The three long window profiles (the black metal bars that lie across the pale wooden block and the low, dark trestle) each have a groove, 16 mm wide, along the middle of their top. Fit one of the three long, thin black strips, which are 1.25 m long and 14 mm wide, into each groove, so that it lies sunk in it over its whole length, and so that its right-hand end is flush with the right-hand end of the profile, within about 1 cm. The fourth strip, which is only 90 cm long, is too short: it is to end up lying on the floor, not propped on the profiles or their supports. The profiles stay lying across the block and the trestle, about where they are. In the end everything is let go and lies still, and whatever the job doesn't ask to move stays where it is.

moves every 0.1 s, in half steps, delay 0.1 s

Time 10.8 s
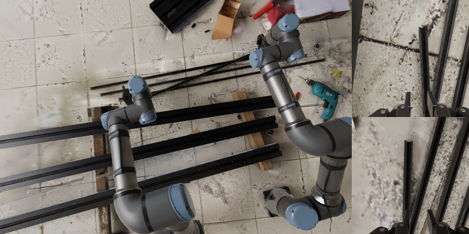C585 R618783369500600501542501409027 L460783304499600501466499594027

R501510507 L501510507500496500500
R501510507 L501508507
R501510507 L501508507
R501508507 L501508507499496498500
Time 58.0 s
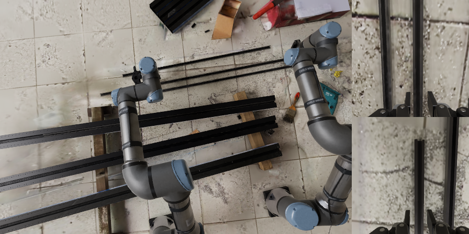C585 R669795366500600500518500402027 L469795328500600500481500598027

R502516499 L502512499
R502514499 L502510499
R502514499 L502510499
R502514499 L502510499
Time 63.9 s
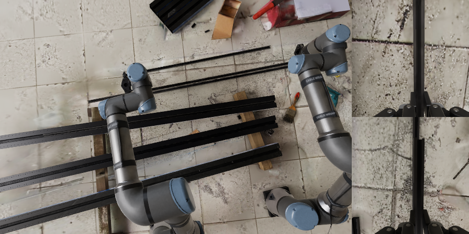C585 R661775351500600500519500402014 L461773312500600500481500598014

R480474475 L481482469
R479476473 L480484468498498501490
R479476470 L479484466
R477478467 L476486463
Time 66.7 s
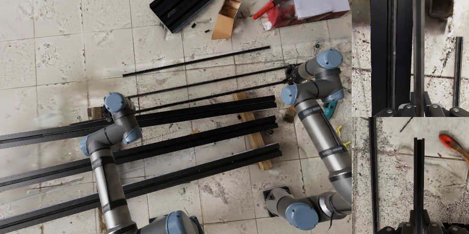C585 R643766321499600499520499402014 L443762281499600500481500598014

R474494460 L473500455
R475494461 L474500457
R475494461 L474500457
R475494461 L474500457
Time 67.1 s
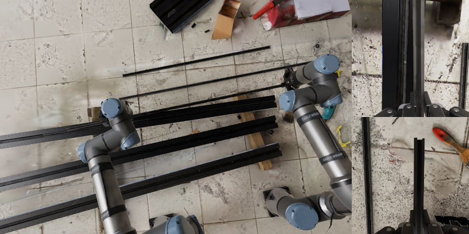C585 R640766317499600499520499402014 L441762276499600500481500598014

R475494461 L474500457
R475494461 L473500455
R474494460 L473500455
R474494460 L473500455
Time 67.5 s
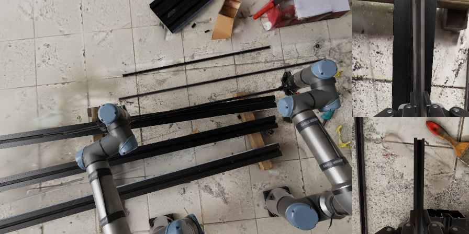C585 R637766311499600499520499402014 L438762270499600500481500598014

R474494460 L473500455500498500490
R474494464 L475502458
R474494464 L474502457
R474494464 L474502457
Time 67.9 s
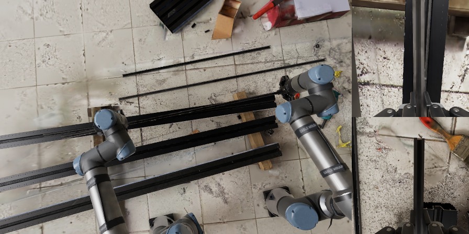C585 R634766306499600499520499402014 L435762265499600500480500598014

R475494461 L474500457
R474494460 L474500457
R474494460501500502490 L474500454
R474496460 L474500454
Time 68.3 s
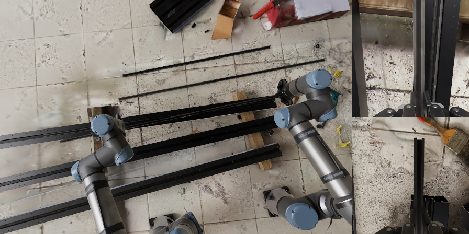C585 R631766302499600499520499402014 L432762261499600500480500598014

R474496460 L474500454
R476496463 L475500458
R476494463 L475502458
R475494461 L474502457
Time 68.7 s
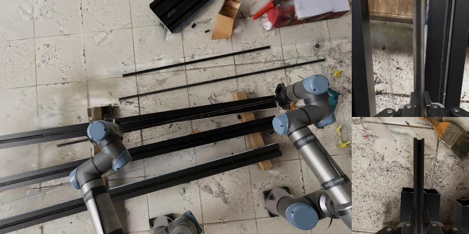C585 R629766297499600499521500402014 L429761256499600500480500598014

R475494461 L474502457
R474494460 L473500455
R474496460 L473500455
R474496460 L474500454498498501490
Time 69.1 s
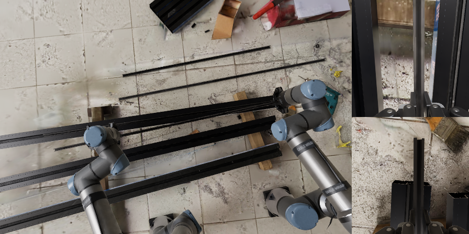C585 R625766292499600500521500402014 L426761250499600500480500598014

R474496460 L474500454
R476496463 L476502456
R474494464501500502490 L474502457
R474494464 L474502457
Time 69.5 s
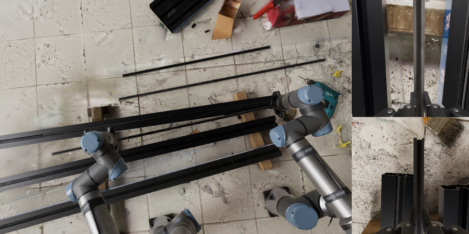C585 R623766288499600500521500402014 L424761246499600500479500598014

R473494463 L474500457
R474494460 L473500455
R474496460 L474500454
R474496460 L474500454
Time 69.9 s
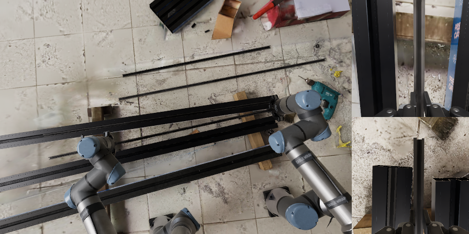C585 R619766283498600500521500402014 L420761240499600499479500598014

R474496460500498500490 L474502454
R475496461 L476502456
R475496461 L476502456
R475496461 L474502457
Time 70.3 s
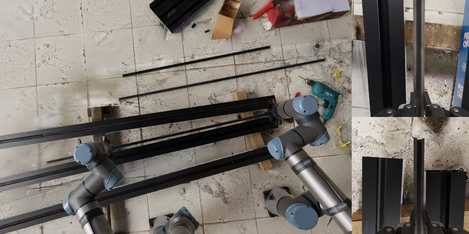C585 R617766278498600500521500402014 L418760235499600499479500598014

R475496461 L474502457
R476498463 L475502458
R477498464 L476502460
R479498466 L478502462
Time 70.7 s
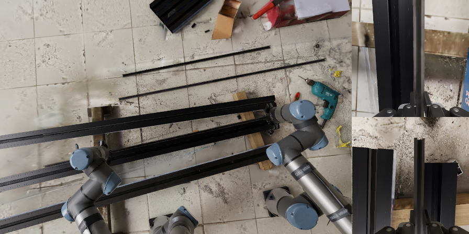C585 R614766273499600499522500402014 L415760230499600499479500598014

R479498470 L480502465
R482498474 L483504468
R484500477 L483506472
R486502478 L486508475
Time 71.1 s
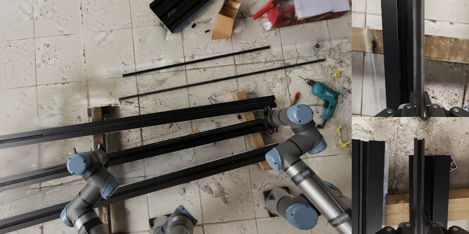C585 R612766270499600499522500402014 L413760227499600499479500598014

R487502480 L487508477
R488502484 L488508479
R489502486 L488508481
R491500489 L490506485
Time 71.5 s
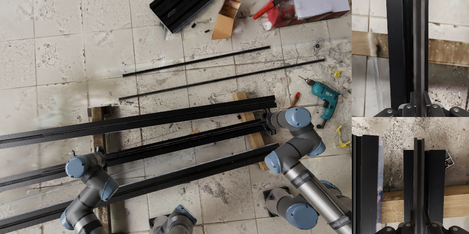C585 R610767267499600499522500402014 L411761224499600499479500598014

R493502491 L493508488
R494504492 L493510488501498502490
R494504492 L494510489
R495504494 L494510489
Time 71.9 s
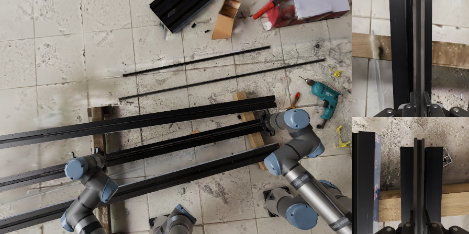C585 R609768266499600499522500402014 L411762223498600500479500598014

R495504494 L494510492
R495504494 L494510492
R496504495 L494510492
R495504497 L495508494
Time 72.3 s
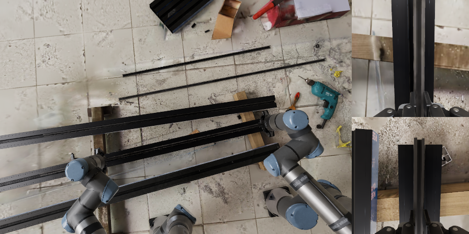C585 R609768265499600499522500402014 L410763222498600500479500598014

R495504497 L495510494
R496504498 L496510495
R496504498 L496510495
R499504498 L496512495
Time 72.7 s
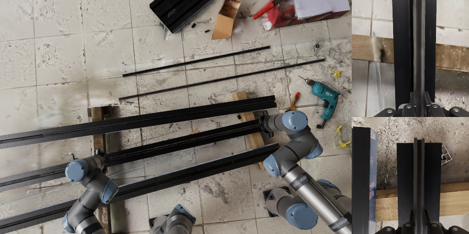C585 R609769265499600500522500402014 L410763221498600500478499598014

R499506498 L498512497
R499506498 L499512496
R499506498 L498512497
R497506500 L498512497
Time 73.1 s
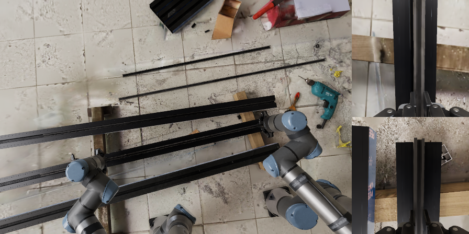C585 R609770265498600500522500402014 L410764221498600500479499598014

R497504500 L498510497
L498508497
L498506497
L498506497
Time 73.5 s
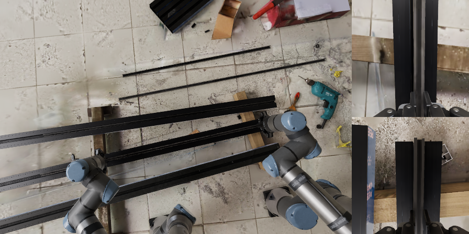C585 R608771265499600500522500402014 L409765221498600500478499598014

L498504497
L499504498
hold
hold
hold
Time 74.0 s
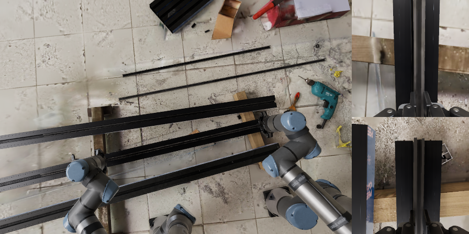C585 R608771265499600500522500402014 L409766221498600500478500598014

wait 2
R503500500 L502500499
R503504500 L502502499
R504506499 L503504498
R504508499500500503490 L504504499
R503510498 L504504499
R503510498 L503504500
R503510498 L503504500
R503510498 L500504500
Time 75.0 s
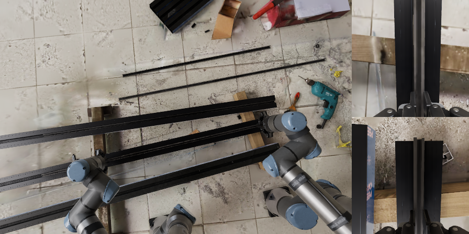C585 R608771265498600500522500402014 L410766220498600500478500598014

R502508499 L500504500
R502508499 L500504500
R502508499 L500504500
R502508499 L500506500
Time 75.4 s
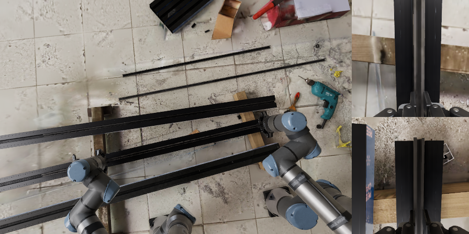C585 R608772265497600500522500402014 L410767220498600500478500598014

R500508497 L500506500
R502508499 L500506500
R502506499 L500504500
R502506499 L500504500
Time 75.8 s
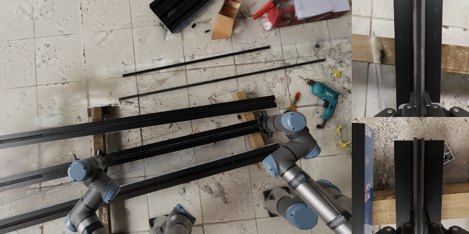C585 R608773265497600500522500402014 L410768220498600500478500598014

R502506499 L500504500
R502506499 L500506500
R502504499 L500506500
L500506500
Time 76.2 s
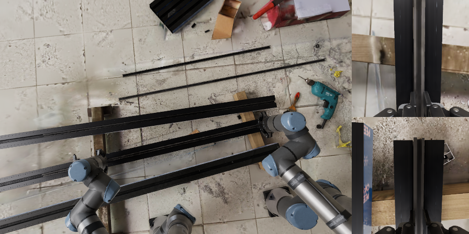C585 R609773264497600500522500402014 L410768220498600500478500598014

L500506500
L500506500
R500500500500500497490 L500506500
L498508501
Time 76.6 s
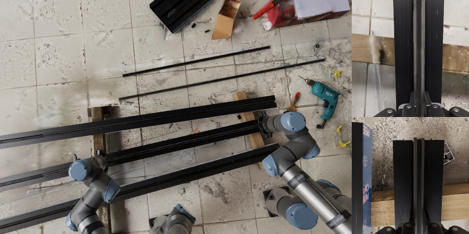C585 R609774264497600500522500402014 L410769220498600500478500598014

L498506501
hold
hold
hold
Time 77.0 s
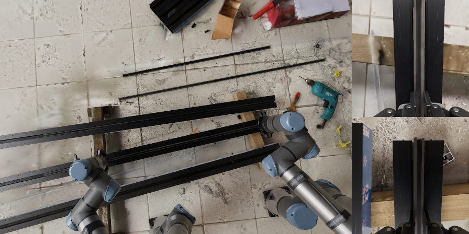C585 R609774264498600500522500402014 L410770220498600500478500598014

hold
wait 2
R500500500500500500514 L500498500500500500514
R500500500500500500513 L500498500500500500513
R500500500500500500513 L500498500500500500513
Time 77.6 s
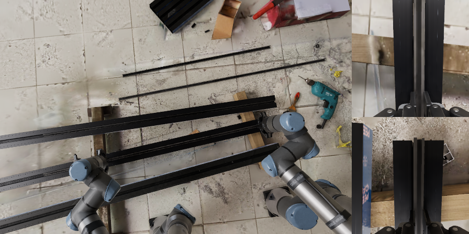C585 R609774264499600500522500402014 L410770220498600500478500598014

R500500500500500500513 L500498500500500500513
R497500500498500501505 L500498500500500500512
hold
hold
